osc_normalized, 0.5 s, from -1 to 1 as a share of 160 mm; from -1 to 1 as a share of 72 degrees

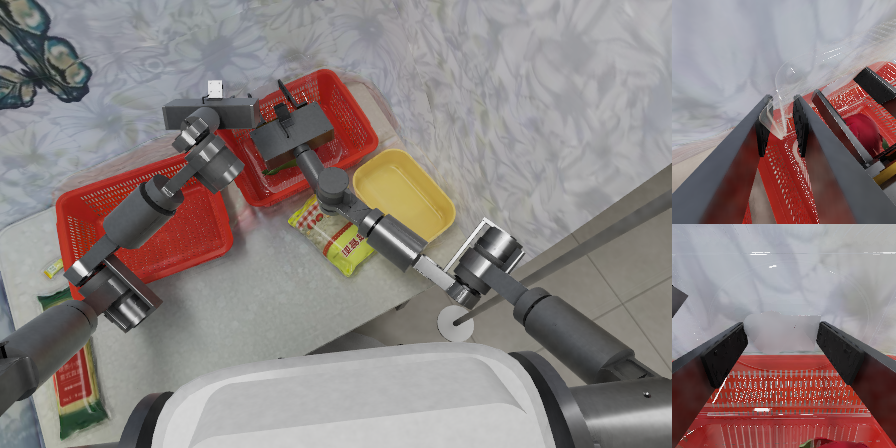R 723 97 153, 92 38 -3, 38 -92 2, 69. L 684 182 188, 72 -4 -70, -8 -100 -2, 18. Camera 67 10 997, 35 -4 -93, -11 -99 0

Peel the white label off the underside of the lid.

[-0.014, -0.009, -0.001, 0.003, 0.003, 0.005, -0.20, 0.023, -0.005, -0.001, 0.003, 0.000, -0.035, 1.00]
